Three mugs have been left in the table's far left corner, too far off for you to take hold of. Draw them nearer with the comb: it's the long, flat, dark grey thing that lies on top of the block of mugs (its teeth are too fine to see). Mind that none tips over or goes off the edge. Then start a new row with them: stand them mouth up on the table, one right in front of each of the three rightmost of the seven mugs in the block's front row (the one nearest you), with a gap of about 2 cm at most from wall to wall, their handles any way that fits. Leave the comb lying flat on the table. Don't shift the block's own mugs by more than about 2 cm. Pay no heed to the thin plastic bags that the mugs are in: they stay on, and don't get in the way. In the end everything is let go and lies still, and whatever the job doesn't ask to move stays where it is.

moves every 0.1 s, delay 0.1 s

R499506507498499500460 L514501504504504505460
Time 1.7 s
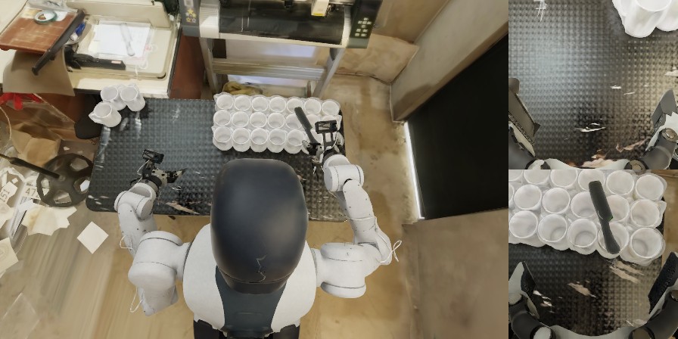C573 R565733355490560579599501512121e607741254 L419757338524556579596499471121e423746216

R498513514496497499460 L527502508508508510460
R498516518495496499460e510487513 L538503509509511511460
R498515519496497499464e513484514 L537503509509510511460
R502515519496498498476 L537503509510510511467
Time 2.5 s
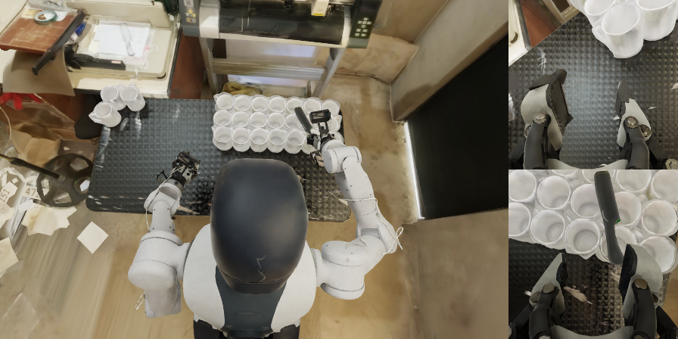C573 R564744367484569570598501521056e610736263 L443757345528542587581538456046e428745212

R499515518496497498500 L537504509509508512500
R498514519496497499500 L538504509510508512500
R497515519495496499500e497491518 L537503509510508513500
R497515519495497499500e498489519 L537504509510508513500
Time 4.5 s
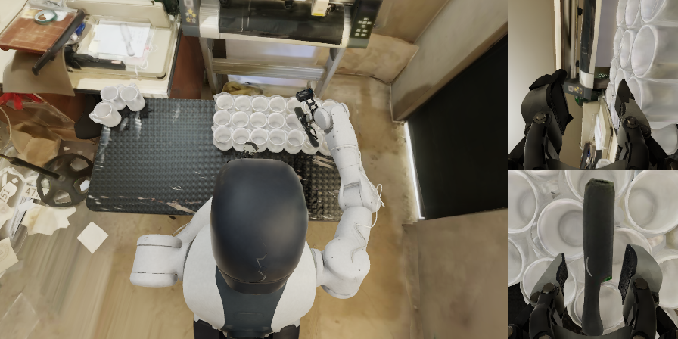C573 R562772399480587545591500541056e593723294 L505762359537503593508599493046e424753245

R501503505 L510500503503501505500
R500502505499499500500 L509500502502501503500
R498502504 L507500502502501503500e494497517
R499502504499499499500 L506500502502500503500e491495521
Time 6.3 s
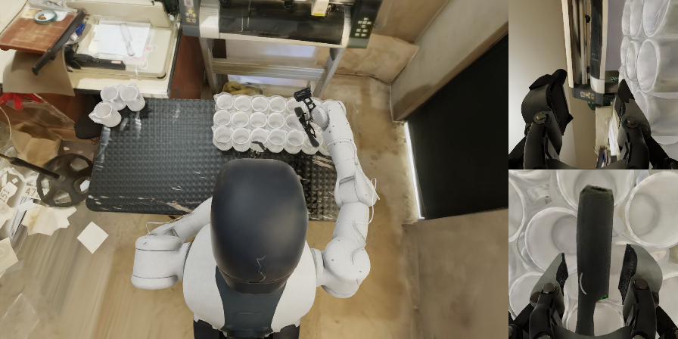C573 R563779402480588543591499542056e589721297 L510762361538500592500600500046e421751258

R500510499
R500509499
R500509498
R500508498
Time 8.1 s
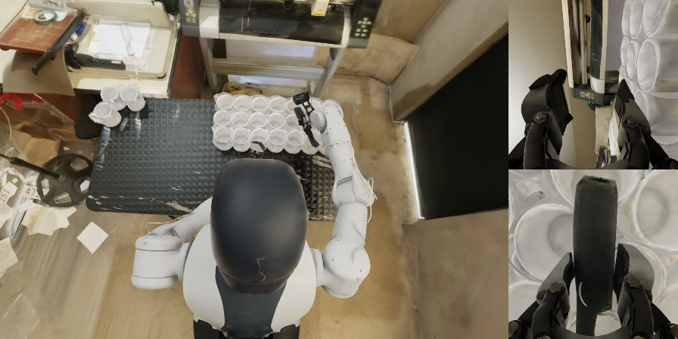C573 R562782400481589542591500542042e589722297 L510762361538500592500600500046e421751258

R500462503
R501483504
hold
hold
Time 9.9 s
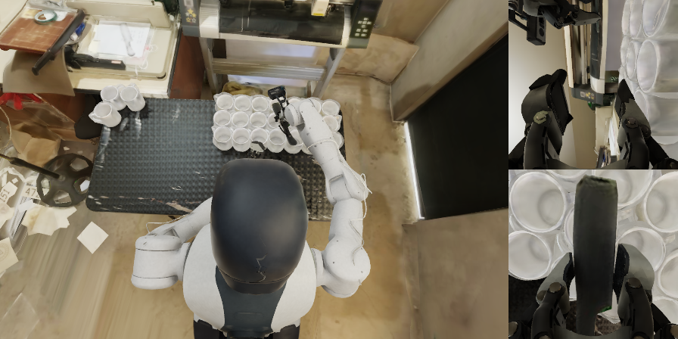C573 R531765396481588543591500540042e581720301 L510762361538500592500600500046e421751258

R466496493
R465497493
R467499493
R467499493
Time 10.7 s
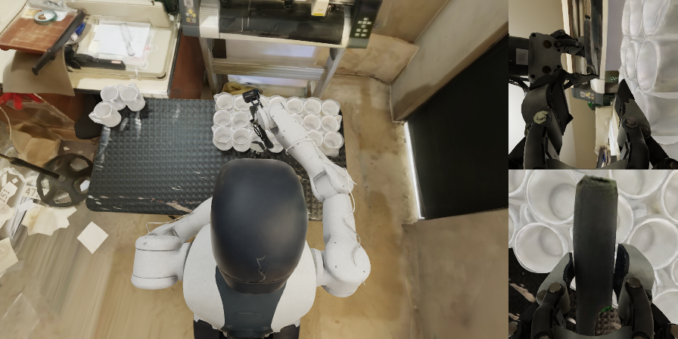C573 R507765391481588543591500542042e569718305 L510762361538500592500600500046e421751258

R485499498
R483498497
R486498498
R490499499
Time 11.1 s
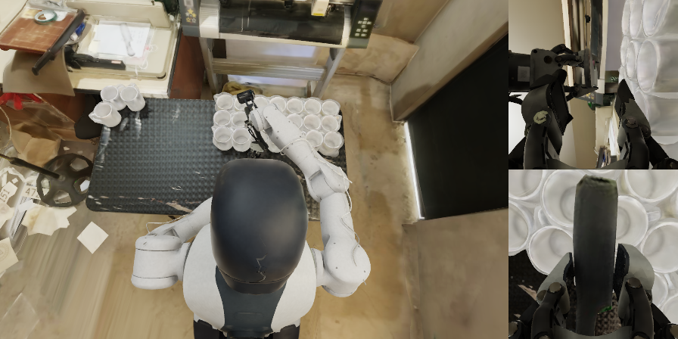C573 R502765391481588543591500541042e566717305 L510762361538500592500600500046e421751258

R492499499
R492499500e498493503
R492499500e498492504
R494498500
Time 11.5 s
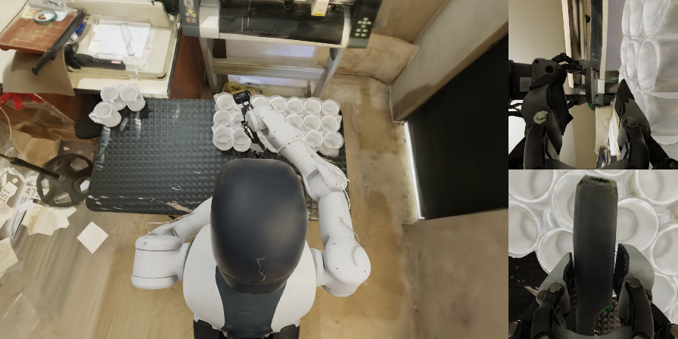C573 R499765390481588543591500541042e564716306 L510762361538500592500600500046e421751258

R494499499
R495499499
R498499500
hold
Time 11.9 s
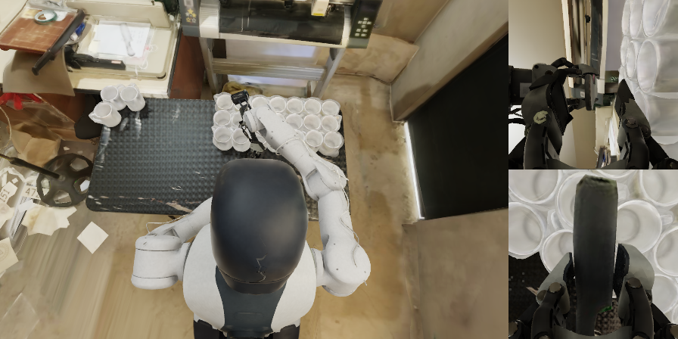C573 R497765390481588543591500541042e563716306 L510762361538500592500600500046e421751258

hold
L500500500500500500460
L500499500500500500460
L500499500500500500466
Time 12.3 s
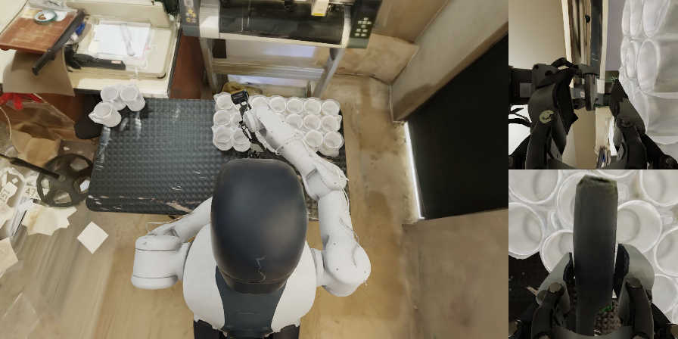C573 R497765390481588543591500541042e563715306 L510762361538500592500600500024e420750258

L500500500499500500485e496497507
L500501500499500500495e496497507
hold
hold
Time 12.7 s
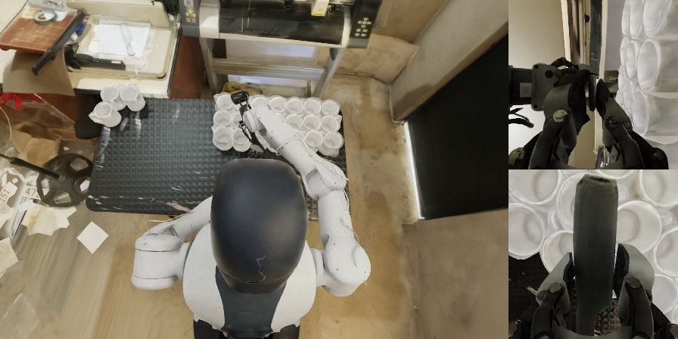C573 R497764390481588543591500541042e563715306 L510762361538500593501600499005e420750260

hold
R500500500500500500517
R500500500500500500517
R500500500500500500515
hold
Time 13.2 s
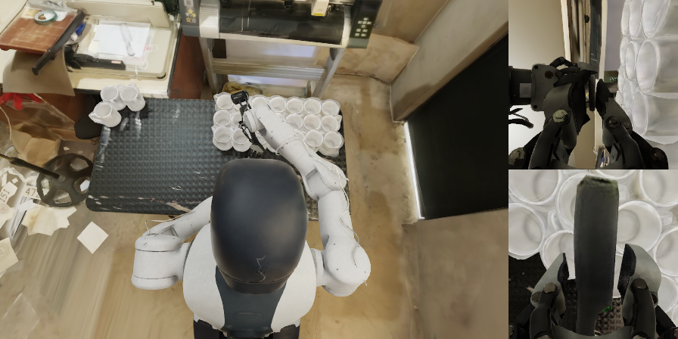C573 R497764390481588543591500541055e563715306 L510762361538500592501600499005e420750260

hold
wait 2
R500485500
R500470500
R499468502
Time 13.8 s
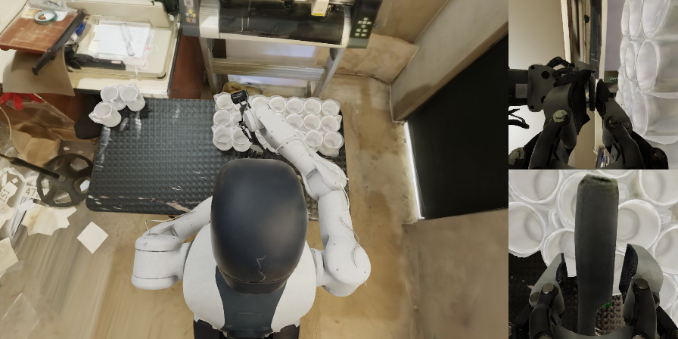C573 R497759390481588543591499541057e565714307 L510762361538500592501600499005e419749260

R505471494502500502500 L486495502498498498496e488494506
R512473485503500502500 L473491505496495495496e481492503
R510482489503499501500e525493501 L480491504498496497496
R513493487503500502500e529496498 L480491503497496496496
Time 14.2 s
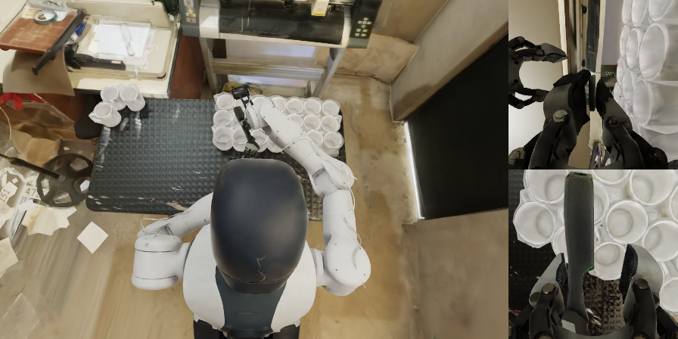C573 R499750387479587545591500542057e570712307 L504760362534502594504600496005e415748261

R518496481505500502500 L472490503495495494496
R521497477506500502500 L464487505495493493496
R521500475505500502500 L465487505495493492496
R520500475505500503500 L465488505495493492496
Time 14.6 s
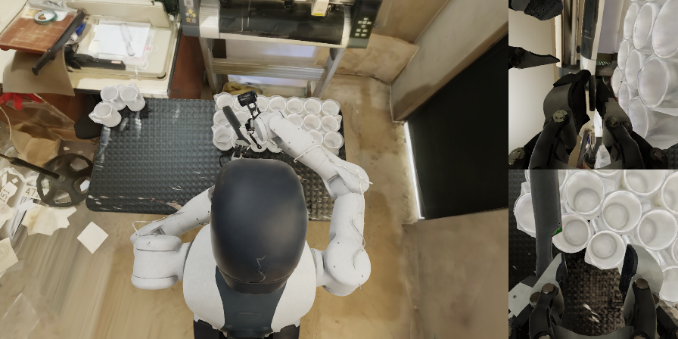C573 R504747379477583552591500541057e582713304 L493756364528506596513599490005e410746259

R520499476505500503500e537503484 L464488505495493493496
R513500485503500501500e524497491 L465488505495493493496
R507502495 L465487505496493492496
L465487505496492492496
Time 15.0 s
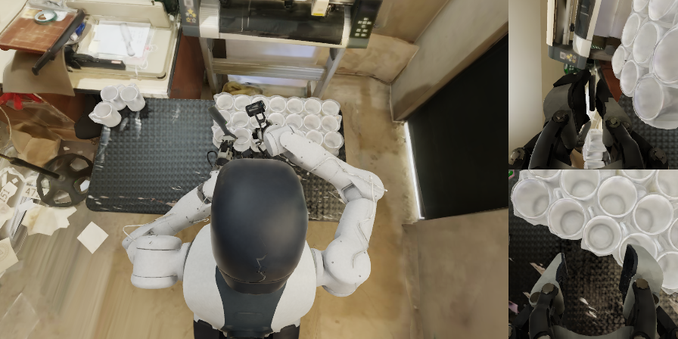C573 R510746372475579556591499541057e593714299 L477750368519512598526595484005e405744256

L464488505496492493496
L465488505496493492496
L465488505496492492496
L465487505497492493496
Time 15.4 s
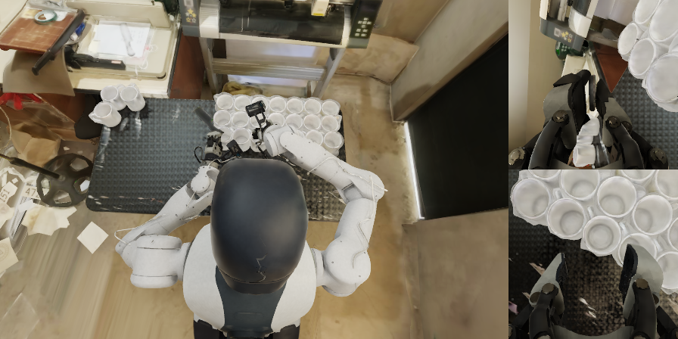C573 R510747372475579556591500541057e593714299 L465746370510516598536591481005e401742254

Re503494501 L465487505497492492496
Re504494501 L464489505497492492496
L465489505497492492496
L464489505497492492496
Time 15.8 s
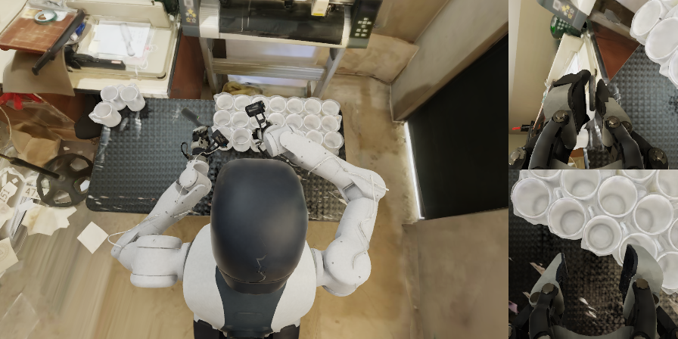C573 R510747371475579556591500542057e593713300 L451742373502521598548585481005e399741252

L464489505498492492496e501501495
L464490506498492492496e502502495
L464491505497492491496
L463490506498492491496
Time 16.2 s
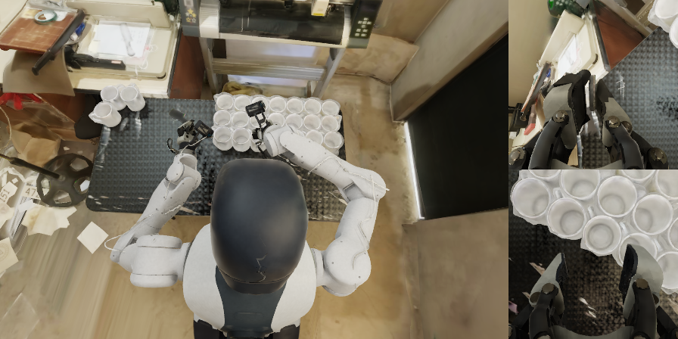C573 R510747372475579556591500541057e593712300 L436738376493526596561577483005e398741251

L463490506498491492496
L463492506498491492496
L465491507499492491496
L464492507499492491496
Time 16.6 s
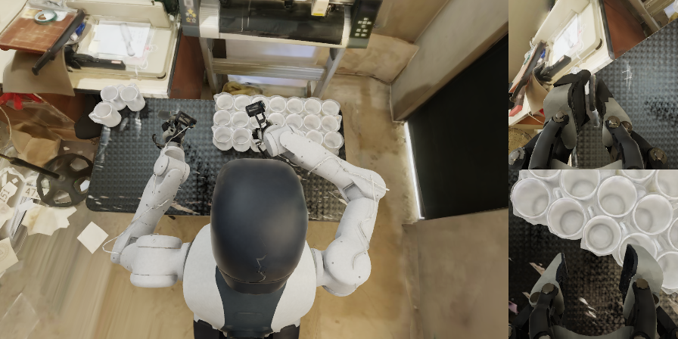C573 R510747372475579556591500541057e593712300 L422734379485531594572569489005e398740252

L463492507499491492496
L463492507499491492496
Re503495501 L464493508499492491496
Re503495501 L464493508499492491496
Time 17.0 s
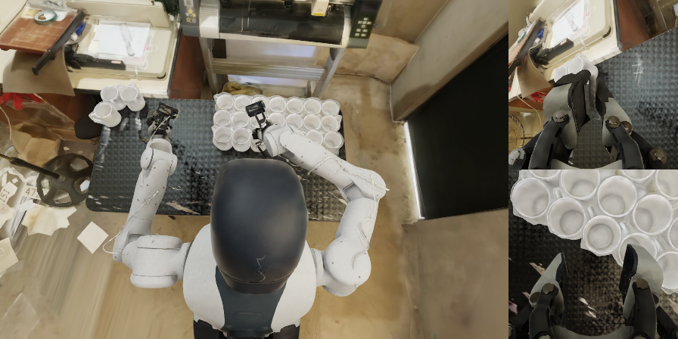C573 R510747371475579556591500541057e594712300 L407732383479535591580560496005e399740256

L463494507499491491496
L464494507500491491496
L464495508500491491496
L464495508500491491496
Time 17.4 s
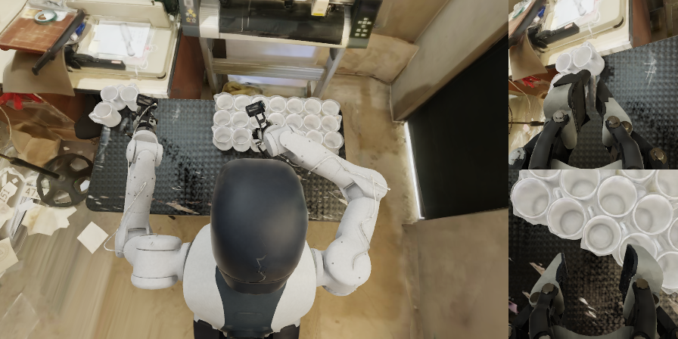C573 R510747371475579556591500541057e594711300 L395730386473539588586551504005e399740260

L464495508500491491496
L464496508500491491496
L464497508500491491496
L464497508500491491496
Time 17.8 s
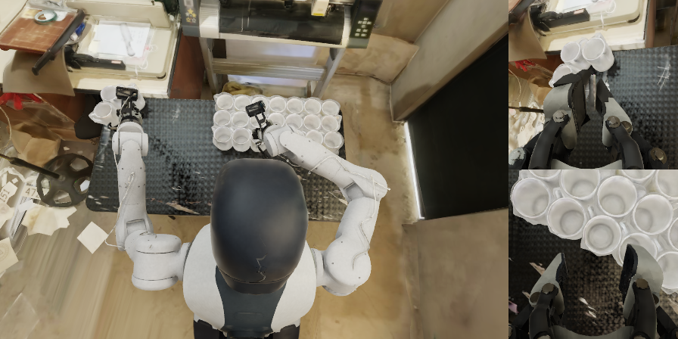C573 R510747371475579556591500541057e594711300 L380729390468544584590540514005e400738266

L464497509501491491496
L464497509501491491496e503493521
L464497508501491491496
L465497508501491491496
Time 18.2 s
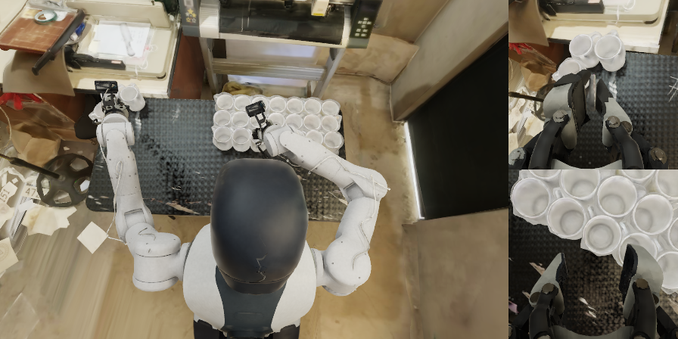C573 R510747371475579556591500541057e594711300 L364728394462548579592528527005e400734275

L465498509501491492496
L464497509501491492496
L464497508501491491496
L464496508501491491496
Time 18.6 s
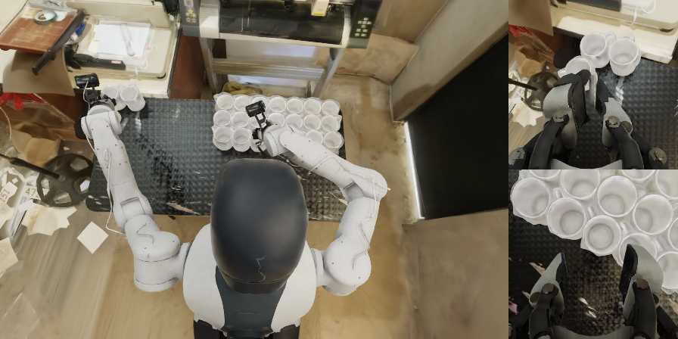C573 R510747371475579556591500541057e594711300 L350728398459553574591517539005e400728283

L464496509501491492496
L467497508502491493496
L473498507501492494496
L479499506501494495496
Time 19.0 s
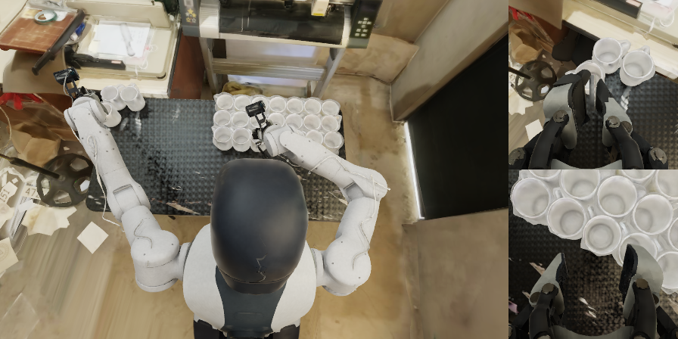C573 R510747371475579556591500541057e594711300 L337728401455557569586507550005e399720290

L488497504501497497496
L490498502500497497496
L490499503500497497496
L490499503501497498496
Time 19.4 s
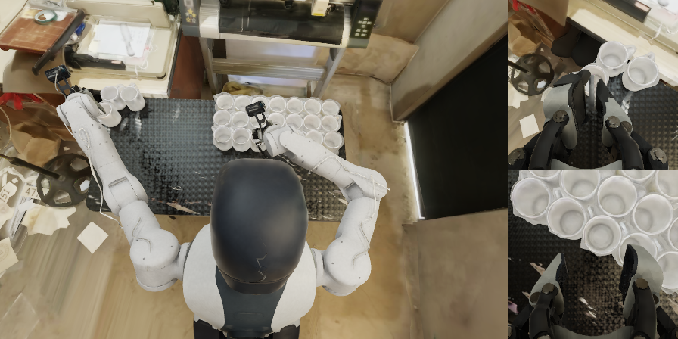C573 R510747371475579556591500541057e594711300 L332727403455558568584503554005e398714294

L491499502
L493500502500498498496
L494499502
L494498502501498499496
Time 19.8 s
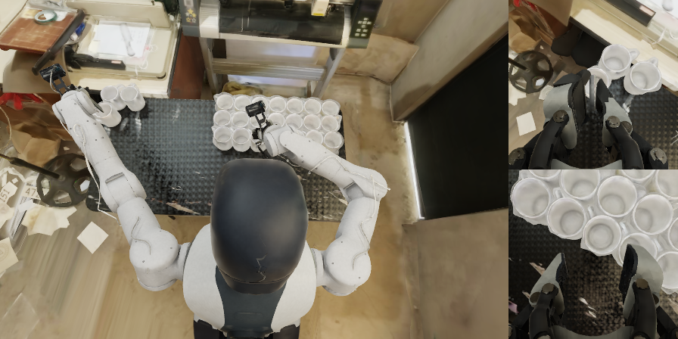C573 R510747371475579556591500541057e594711300 L329727404454559567583501556005e398710296

L494499501500498499496
L495500501
L497499501
hold
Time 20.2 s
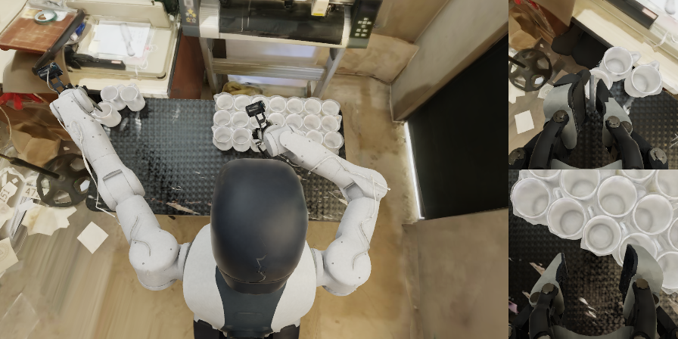C573 R510747371475579556591500541057e594711300 L327727404454559566582500557005e398708297

hold
hold
R500500500500500500483 L500512502
R500500500500500500483 L500525503
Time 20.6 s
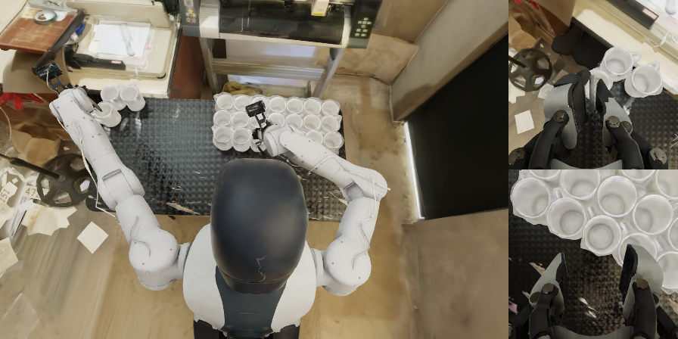C573 R510747371475579556591500541052e594711300 L327727405453559566582500558005e398708298

R500500500500500500488 L501535502
L502536502
L501534502
L502535502
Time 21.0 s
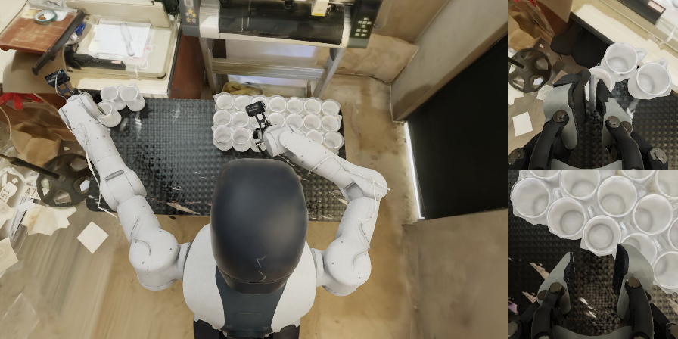C573 R510747371475579556591500541041e594711300 L326740406453559566582501558005e399710297

L511522500
L521510499499501499496
L524502496500503498496
L524503490499504498496
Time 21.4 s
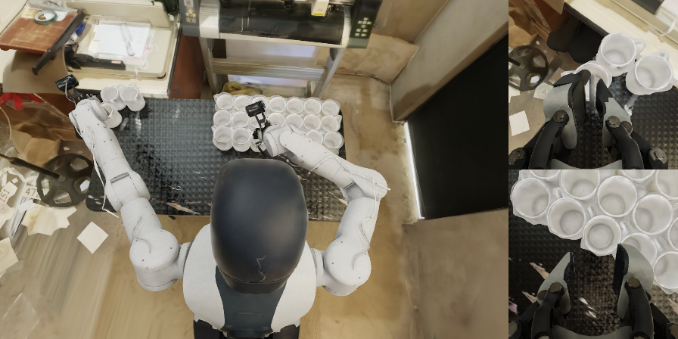C573 R510747371475579556591500541041e594711300 L332745405455560566583500556005e401716295

L527503485498505498496
L532503483497506498496
L527503486497505499496
L527503486498505499496
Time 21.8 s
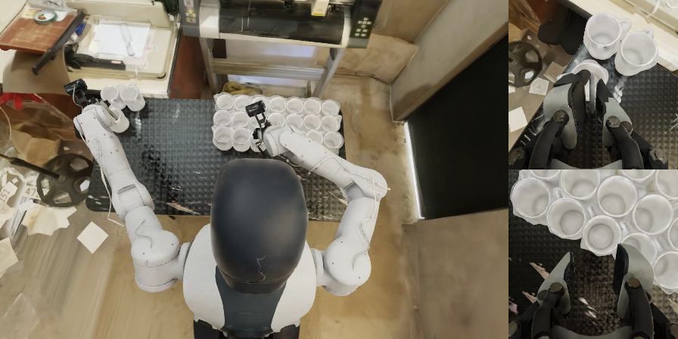C573 R510747371475579556591500541041e594711300 L342745400460563567586500551005e402725289

L531503484498506498496
L528505486498505498496
L528505487498505499496
L532504486498505499496
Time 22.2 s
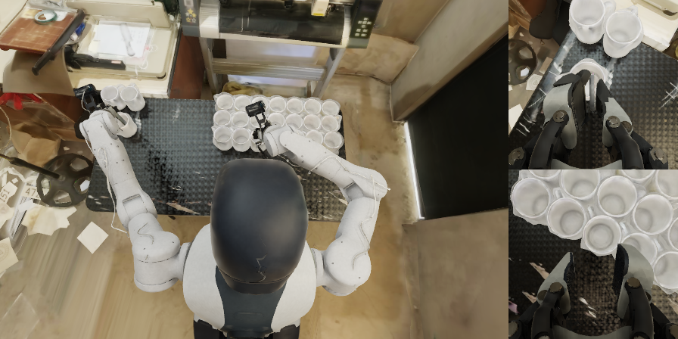C573 R510747371475579556591500541041e594711300 L354745393467565568590500544005e403732282

L529504487498505498496
L530504487498505498496
L532503486498505499496
L530504488498505499496
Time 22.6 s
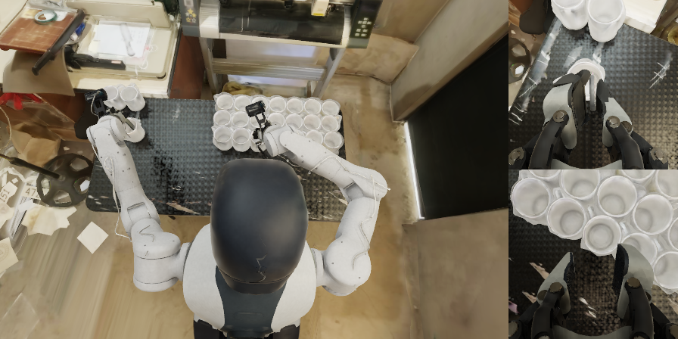C573 R510747371475579556591500541041e594711300 L366745387472567569593500537005e405737277

L530505488497505498496
L533504487497506498496
L531504489498505499496e497505484
L532504488499505499496e496505482
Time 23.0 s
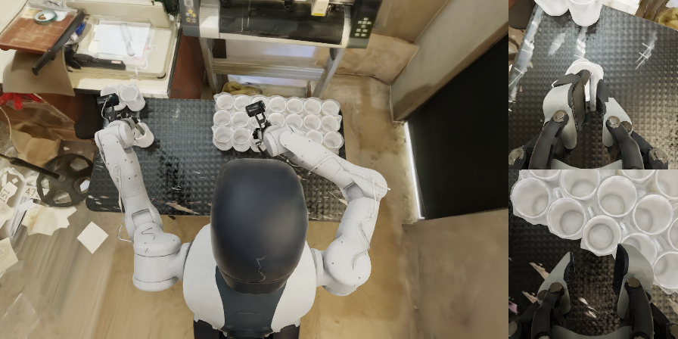C573 R510747371475579556591500541041e594711300 L376746383478570568595499532005e406740272

L533503486499506500496
L532503487499506500496
L533503487499505500496
L536503487498506499496e495502484
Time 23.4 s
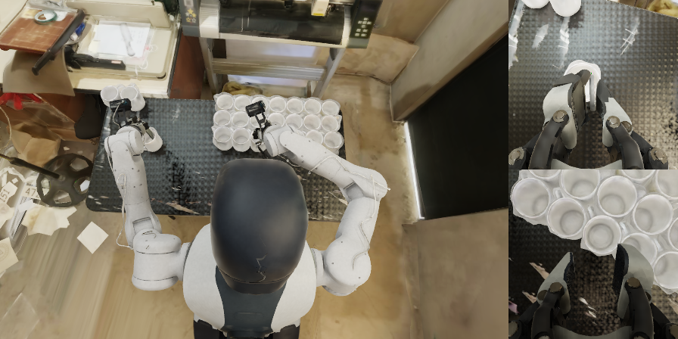C573 R510747371475579556591500541041e594711300 L387746378482570569597500525005e406742266

L533503488498506499496e490499485
L531502487499505500496
L533502486499505500496
L533503488499506500496e493498488
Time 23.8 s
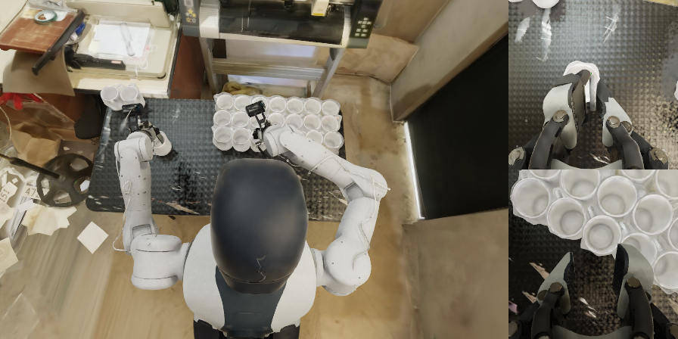C573 R510747371475579556591500541041e594711300 L401746372488571569599500517005e403742261

L533503488499506499496e488495488
L534502486498506500496
L533502487498505500496
L533502487499505500496
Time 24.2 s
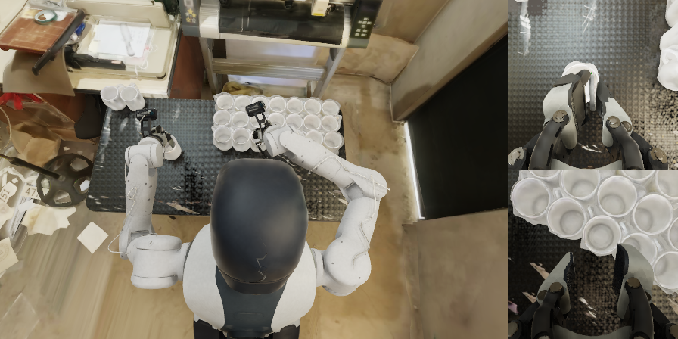C573 R510747371475579556591500541041e594711300 L412746368493572569599500510005e401741258

L535502487499506499496e486492492
L535503488499506499496e481488494
L533503488499506501496
L535502487499506500496
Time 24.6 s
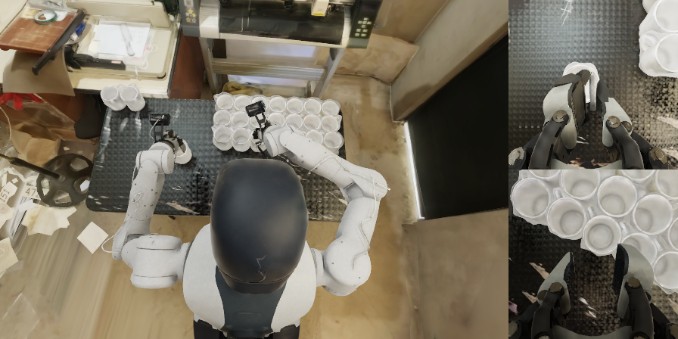C573 R510747371475579556591500541041e594711300 L426747362498572569600500503005e397739257

L534502488498506500496e490491503
L535501489499506500496e486488506
L535500490499506501496
L535500490499506500496
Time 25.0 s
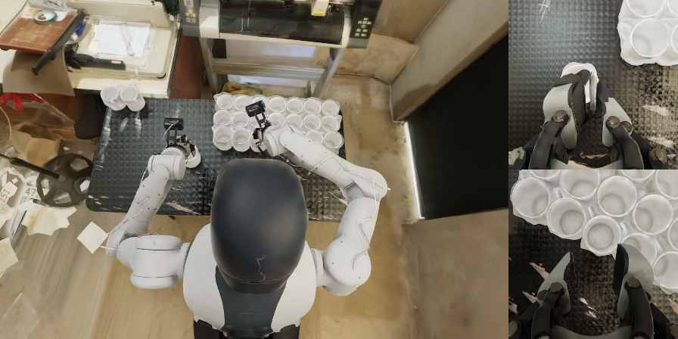C573 R510747371475579556591500541041e594711300 L439747357503573568600500495005e394736259

L532500491499505499496e493491511
L530500492499505499496e490488512
L514485495500504501496
L501470499
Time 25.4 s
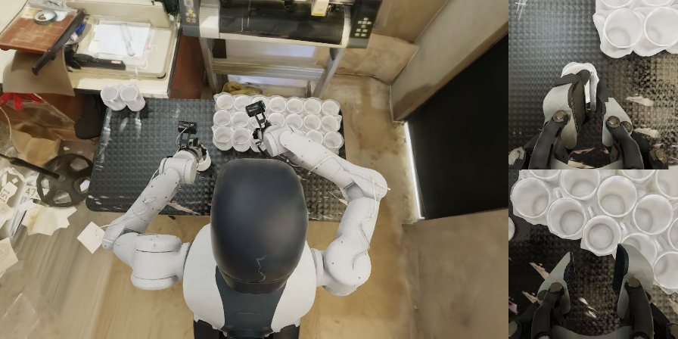C573 R510747371475579556591500541041e594711300 L449747354507574567599500489005e392732263

L494462503e475463521
L495461503e470450523
L497461502
L499461501
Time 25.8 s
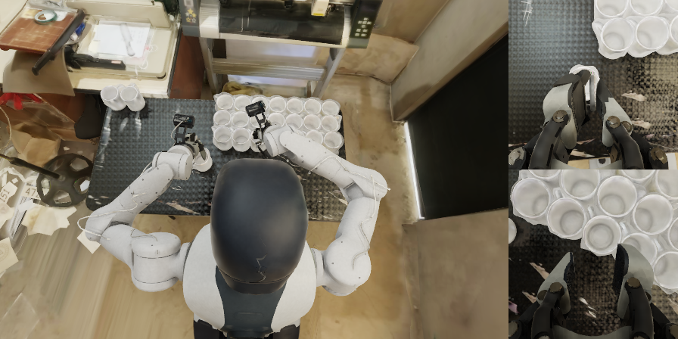C573 R510747371475579556591500541041e594711300 L448731354508574567599499489005e384718271

L487473509502498500496e485465506
L474485518503495500496e488477495
L467494521502494500496
L477496514501496500496
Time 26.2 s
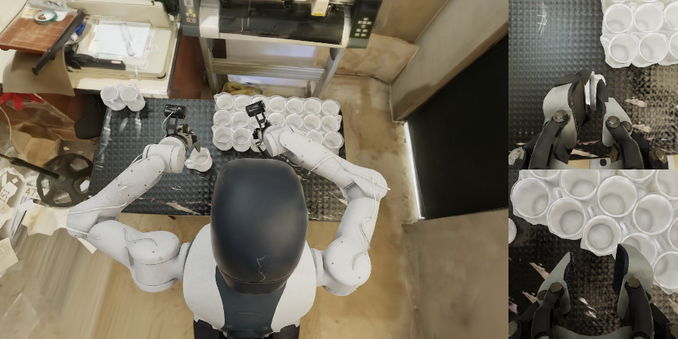C573 R510747371475579556591500541041e594711300 L442724359506572569600499492005e379708273

L477498514501495500496
L474500517501495500496e495491494
L468500520502495500496e494491493
L475500514501496501496
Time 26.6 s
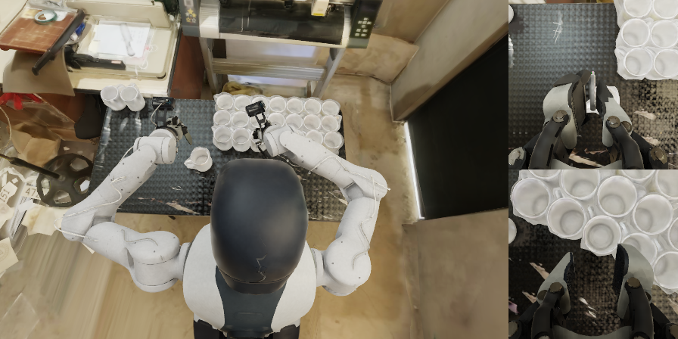C573 R510747371475579556591500541040e594711300 L432723366501571571600500499005e378706271

L477502514501496500496
L474502518502495500496
L468503520502494499496
L477503514501496499496
